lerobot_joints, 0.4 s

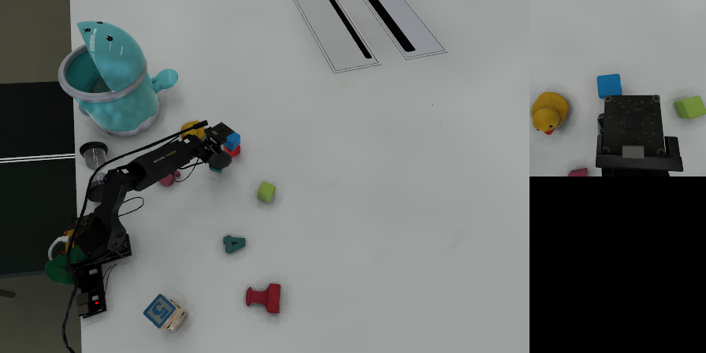R joints -25 35 -21 48 4, 198 99 39, 43 20 -88, 47 -88 3, 25. Camera 148 -200 523, 21 43 -88, 94 -34 6
{"j1.pos": -24.7, "j2.pos": 34.6, "j3.pos": -20.9, "j4.pos": 47.8, "j5.pos": 3.5, "grip.pos": 32}

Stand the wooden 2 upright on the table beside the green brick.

{"j1.pos": -19.4, "j2.pos": 14.1, "j3.pos": 16.0, "j4.pos": 32.4, "j5.pos": 3.1, "grip.pos": 0}
